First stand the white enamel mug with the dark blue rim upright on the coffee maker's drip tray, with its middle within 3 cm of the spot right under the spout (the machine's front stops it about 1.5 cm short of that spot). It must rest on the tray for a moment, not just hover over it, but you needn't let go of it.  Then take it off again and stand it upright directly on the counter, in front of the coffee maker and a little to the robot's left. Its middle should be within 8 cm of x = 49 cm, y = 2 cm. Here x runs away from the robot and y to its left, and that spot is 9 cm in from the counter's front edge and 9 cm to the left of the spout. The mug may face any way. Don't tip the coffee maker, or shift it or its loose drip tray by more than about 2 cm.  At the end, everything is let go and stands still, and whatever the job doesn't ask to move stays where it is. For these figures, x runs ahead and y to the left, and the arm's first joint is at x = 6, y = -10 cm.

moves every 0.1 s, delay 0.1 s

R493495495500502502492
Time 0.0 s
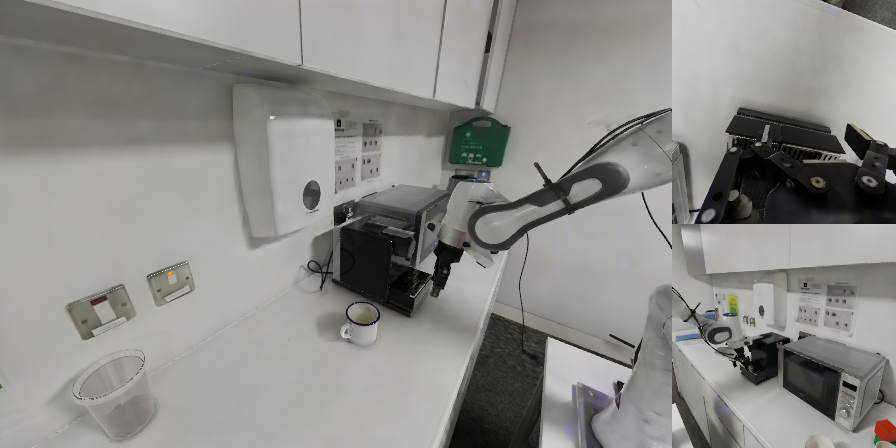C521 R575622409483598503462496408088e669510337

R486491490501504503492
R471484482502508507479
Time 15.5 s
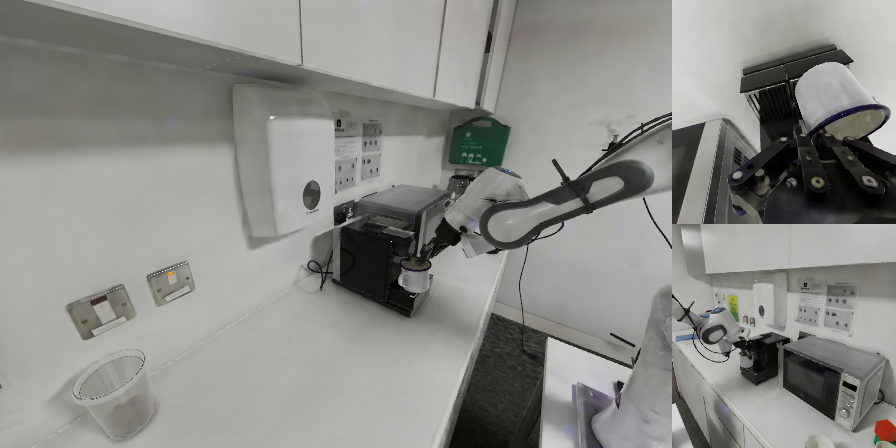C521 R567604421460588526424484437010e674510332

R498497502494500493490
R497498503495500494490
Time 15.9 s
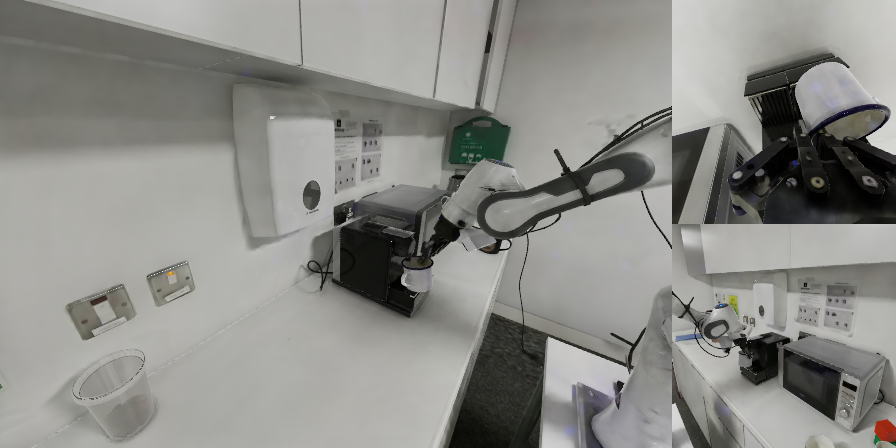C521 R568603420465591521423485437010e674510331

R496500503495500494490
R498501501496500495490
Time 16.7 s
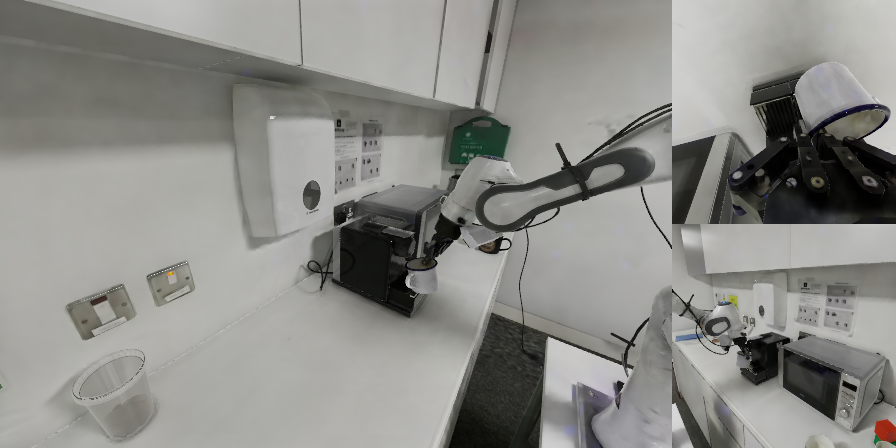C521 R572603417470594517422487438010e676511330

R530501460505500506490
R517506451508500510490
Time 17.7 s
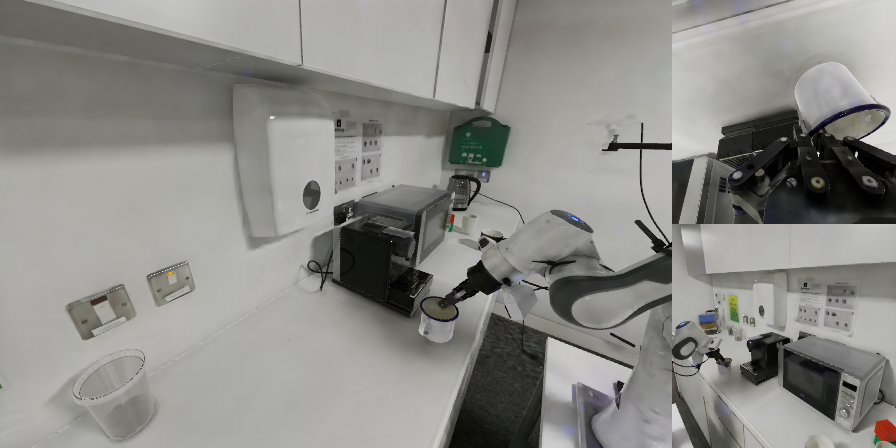C521 R572620385453582533426484434010e686514315

R493523503
R493514504
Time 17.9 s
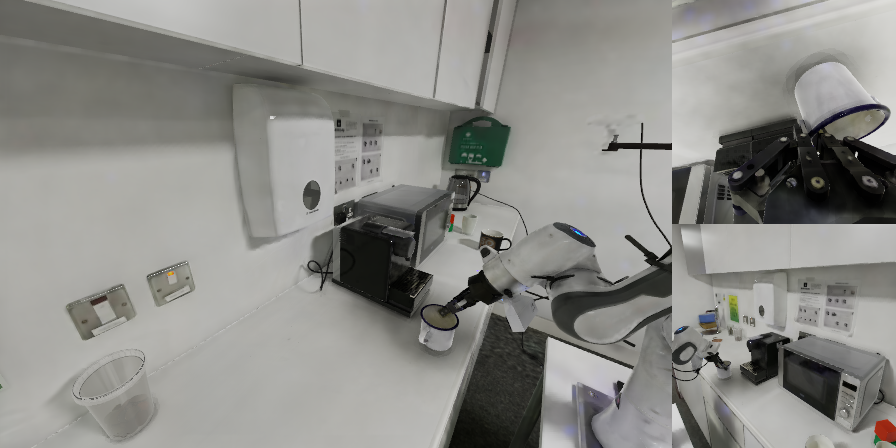C521 R573624385452582533426483435010e682513317

R492507504
R493502503
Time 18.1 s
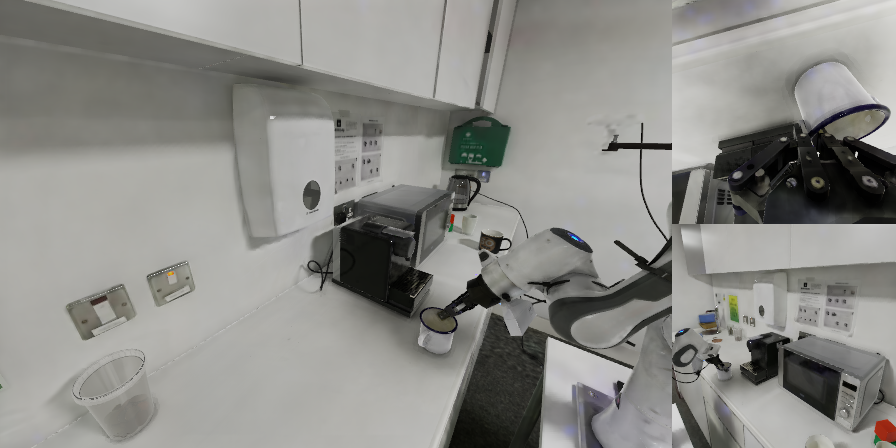C521 R572625386452581533426483435010e680513318

R494502502
R494502502
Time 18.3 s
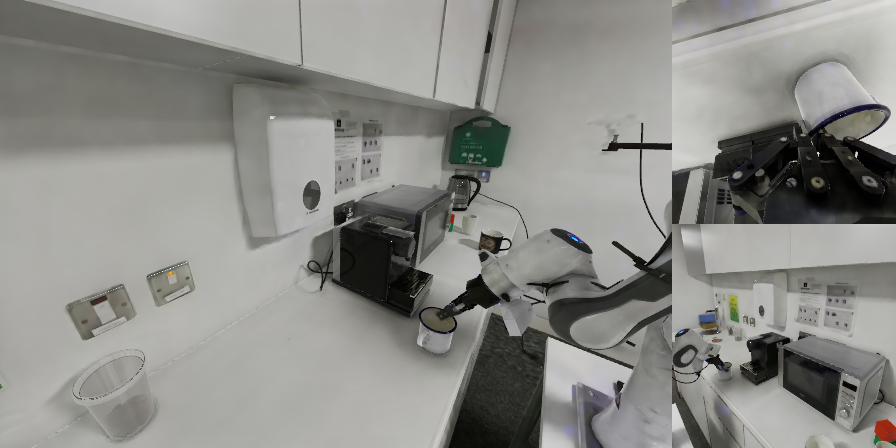C521 R572625386452581533426483435010e680513318

R494502502
R495502502
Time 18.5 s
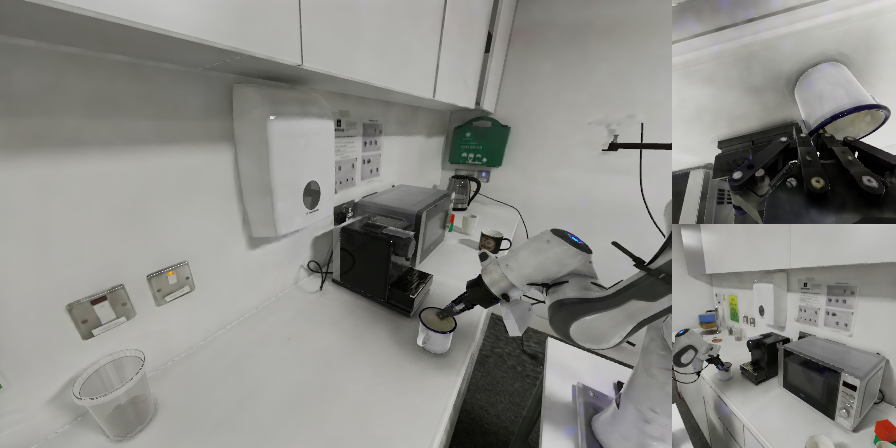C521 R572625386451581533426482435010e679513318

R496502502
R497501502
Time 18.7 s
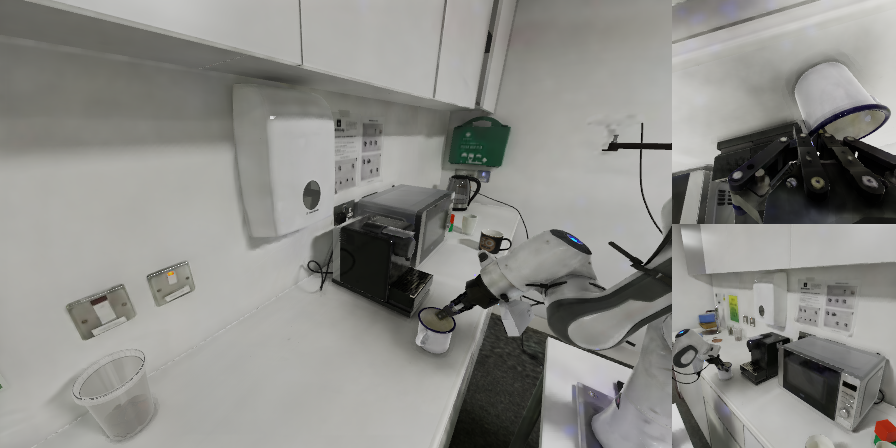C521 R571625386451581533426481436010e678512319

R498501501
hold
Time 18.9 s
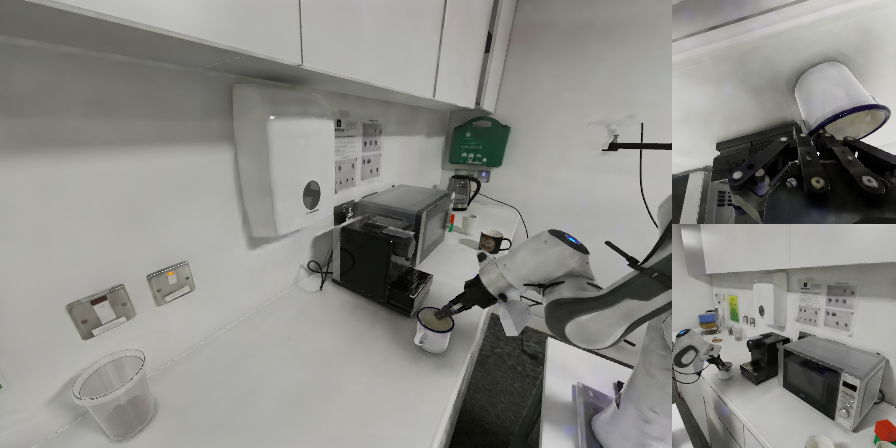C521 R570625386451581533426481436010e678512319

hold
hold
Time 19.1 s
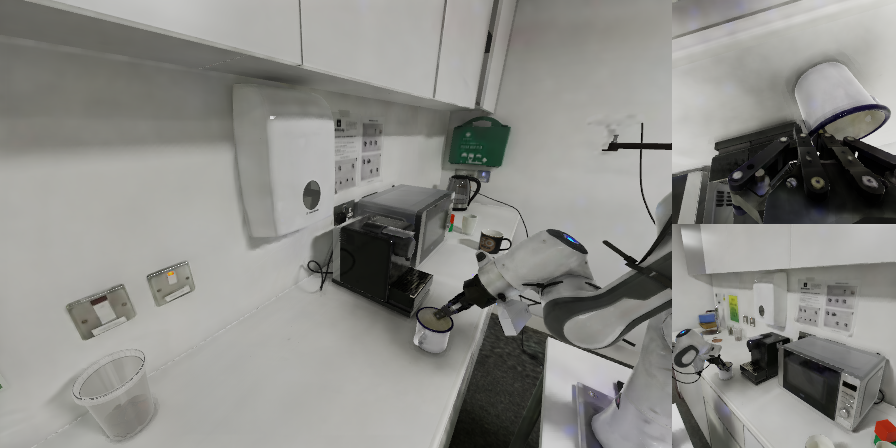C521 R570625386451581533426481436010e677512319

R502501500
R502501500
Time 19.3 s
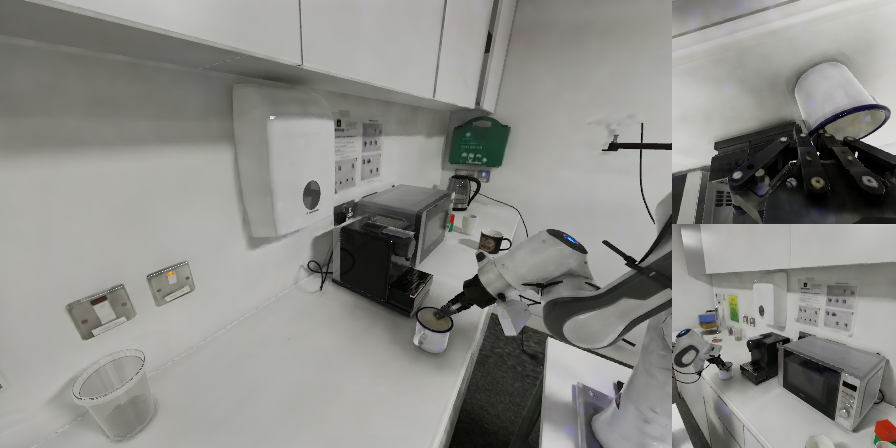C521 R570625386451581533426481435010e677512320

R502501500
R502501500
R502501500
R502501500
R502501500500500499526
R502501500500500499526
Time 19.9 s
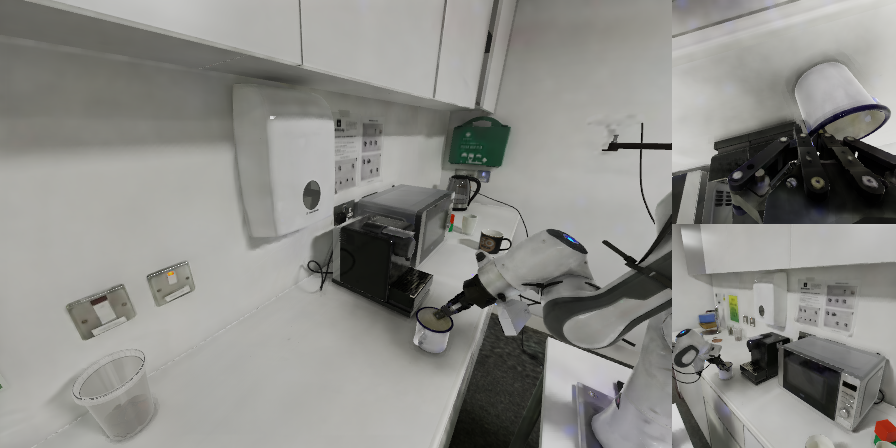C521 R570625386451581533426481435011e677512320

R502501500500500499525
R501499499499500500516
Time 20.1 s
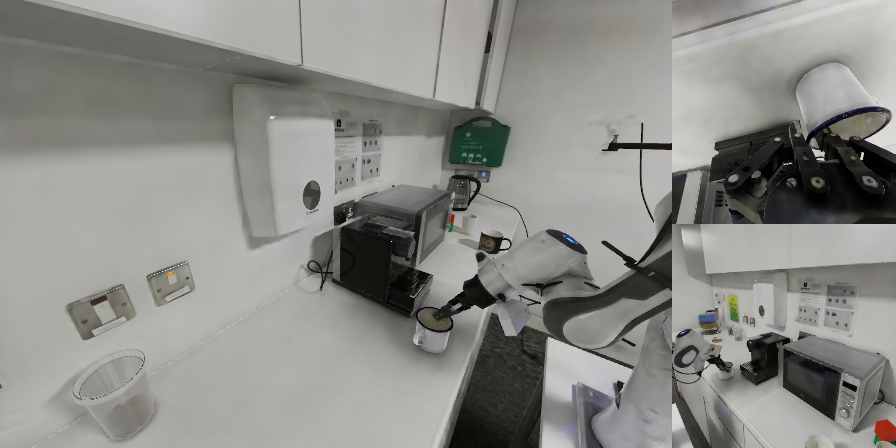C521 R571626386452581533426482435030e677512320

R500498499499500500506
R500498499
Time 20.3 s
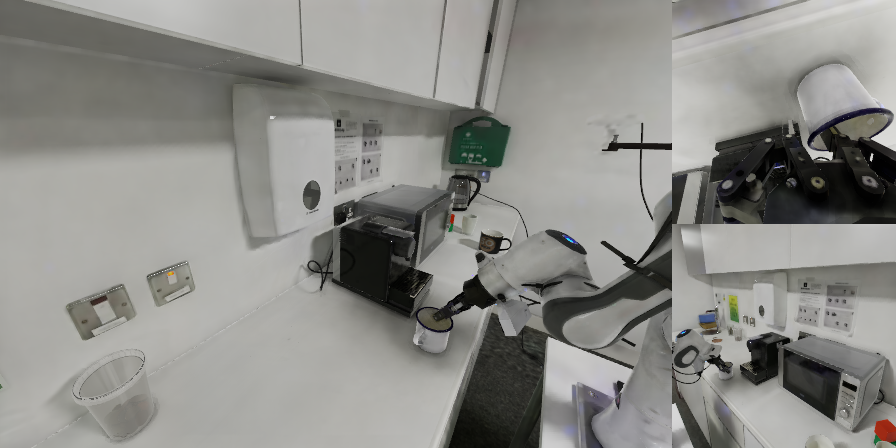C521 R571626386452581533426482435037e677512320

R500497499
R499497499
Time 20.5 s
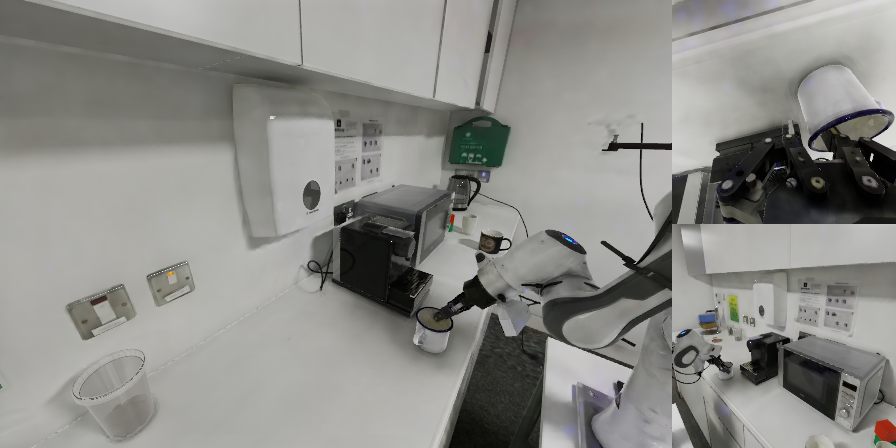C521 R571626386452581533426482435037e677512320

R499496499
R499496499
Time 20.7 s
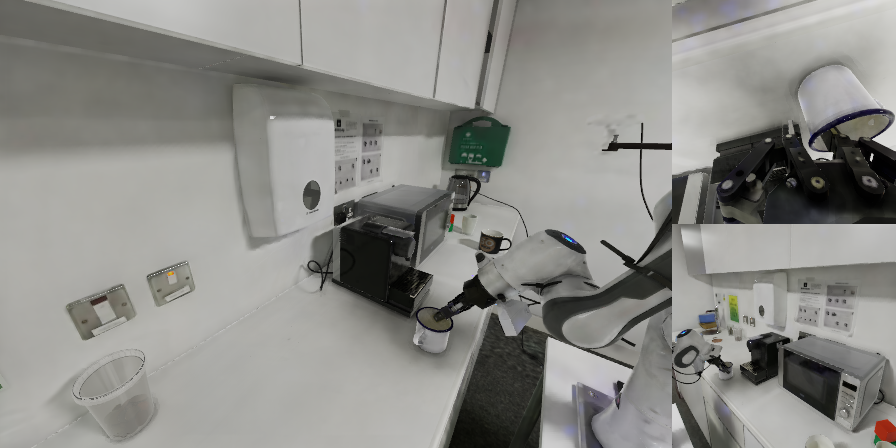C521 R571626386452581532426482435037e677512320

R499497499
R499498500
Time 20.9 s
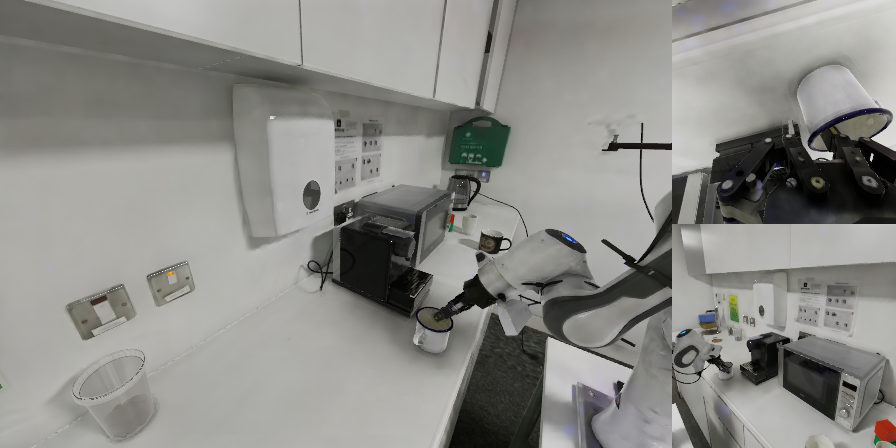C521 R571626386452581532426481435037e678512320

R502490498
R505481497
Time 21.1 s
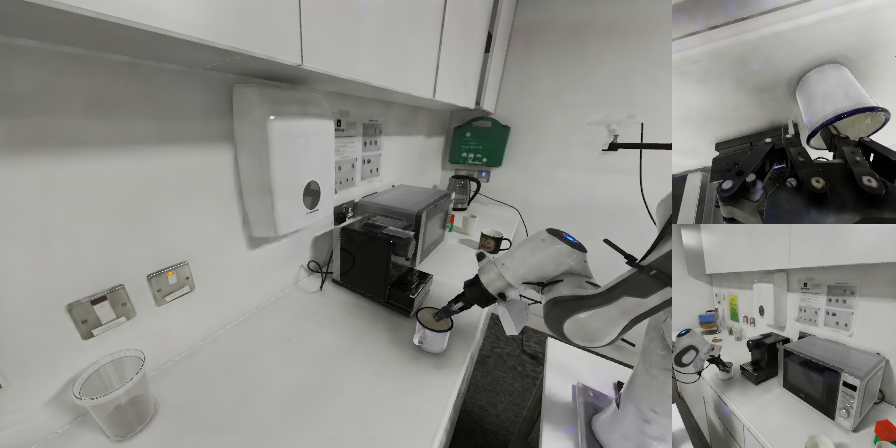C521 R571626386452581532426482435037e679512319

R509464494501500501507
R513451492501500501507
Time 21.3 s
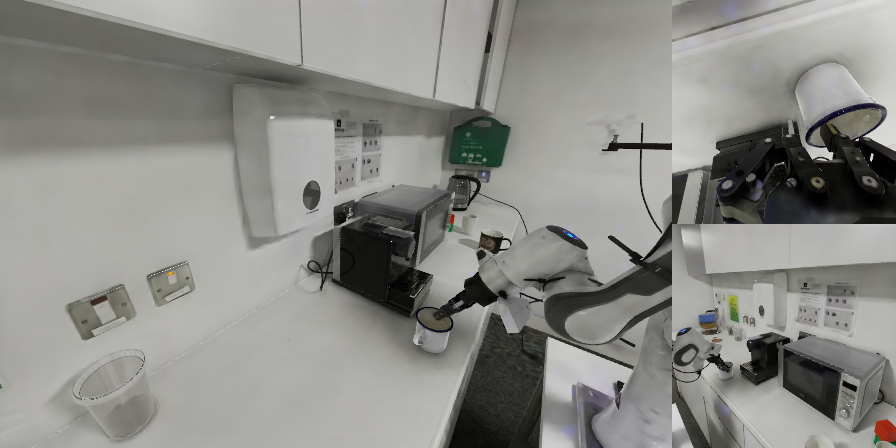C521 R571622386452582532426482435038e683513317

R515441490501501501540
R517437489501501501540
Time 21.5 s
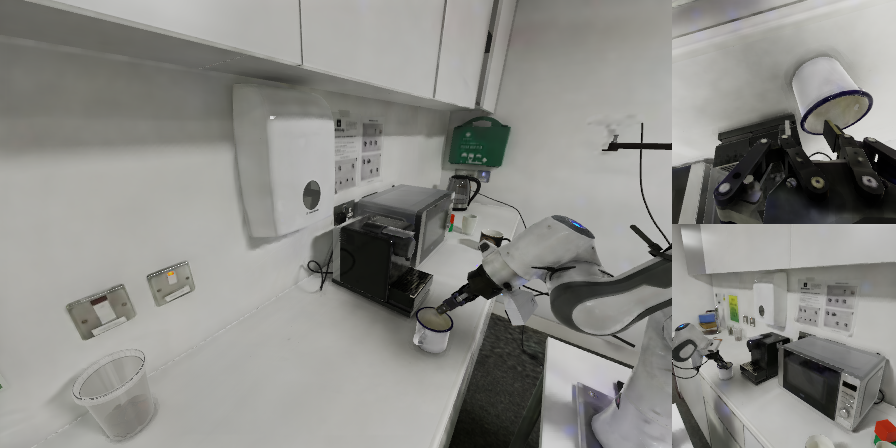C521 R573615384452582531426482435047e691517312

R516445491501500502540
R514455493501500502531
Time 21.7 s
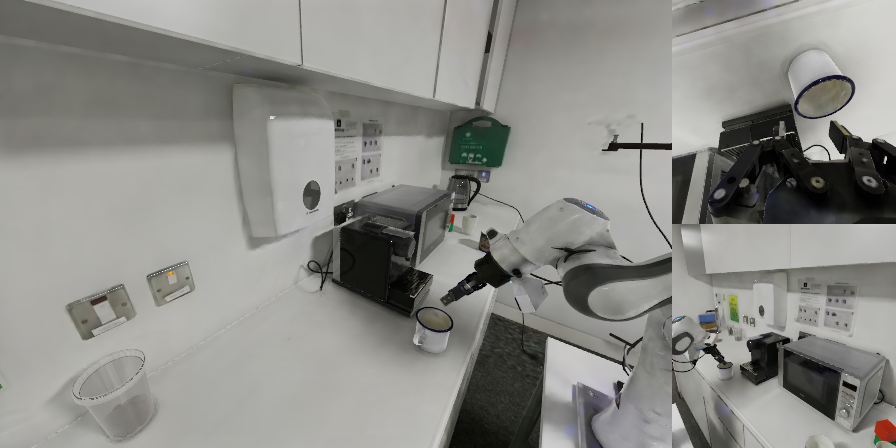C521 R575605383452582532426482435066e700521308

R510474497501500501522
R506488499501501500512
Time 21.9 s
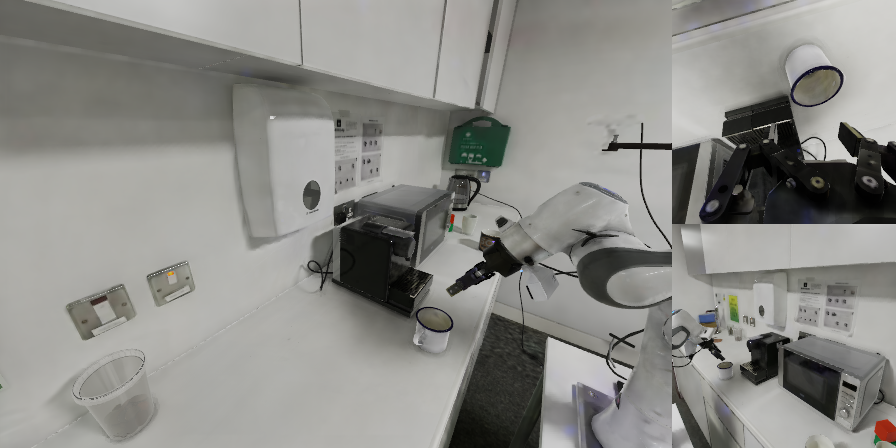C521 R576599381451581532426481435086e706525304

R502498502
R500502503
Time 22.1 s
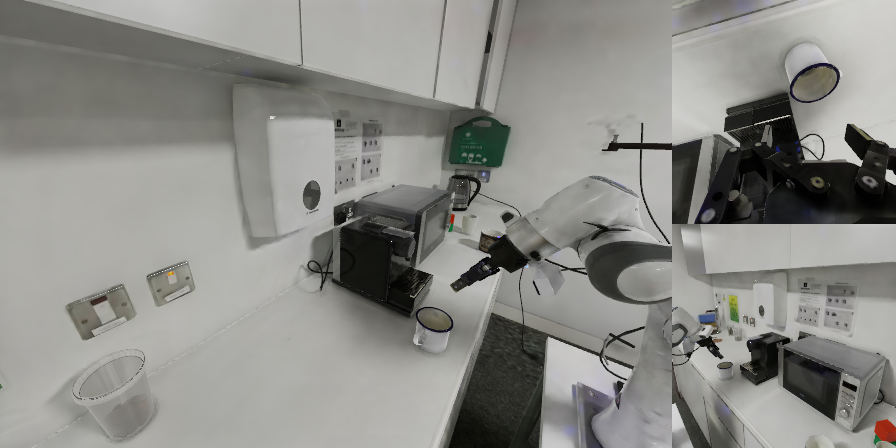C521 R577598381451581532426481435088e708527303

R499504503
R499504503
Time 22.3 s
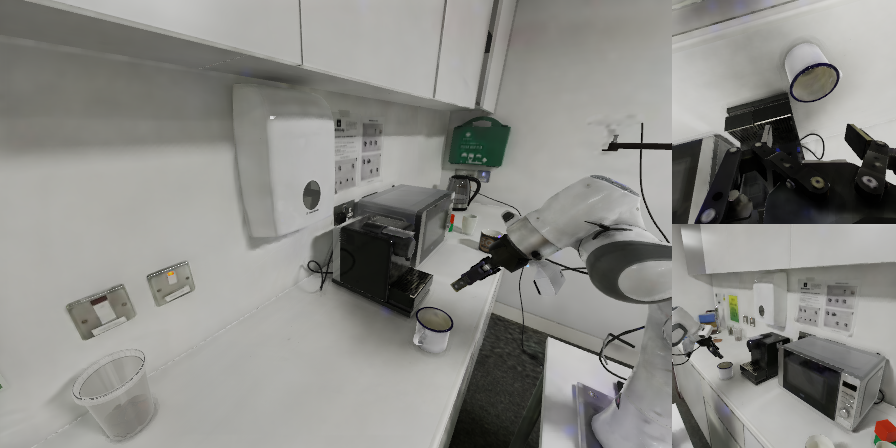C521 R577598381451581532426481435088e708527303

R499504503
R499503503
R499502503
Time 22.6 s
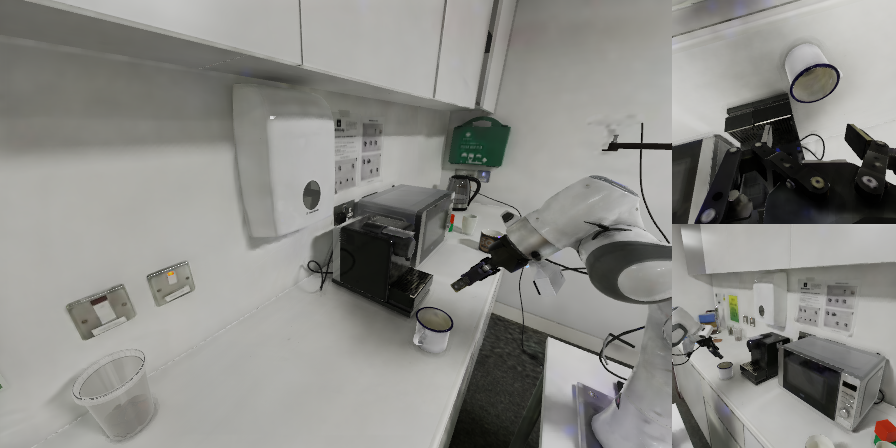C521 R577598381451581532426481435088e708527303

R499501503
R499499502
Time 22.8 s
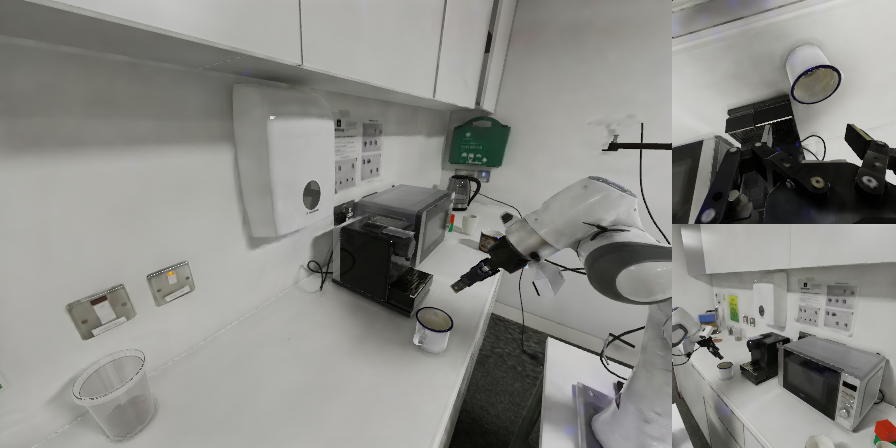C521 R577599381452581532426482435088e707527303

R498498502
R498498501
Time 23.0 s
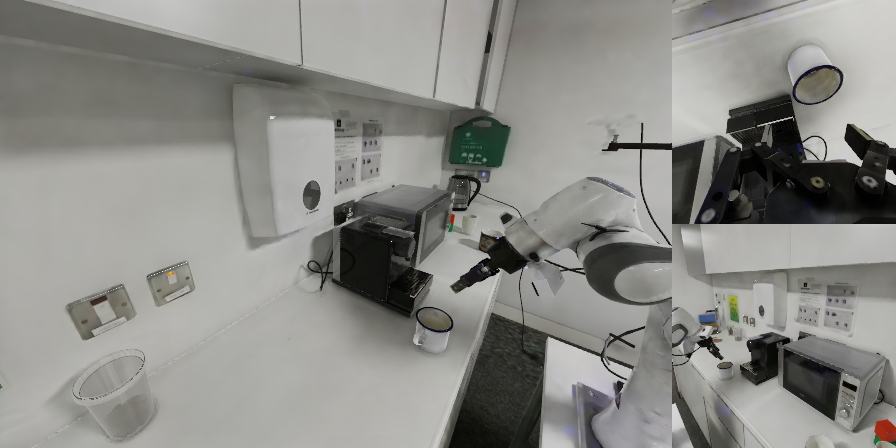C521 R578599382452581533426482435088e707526303

R498498500
R498499500
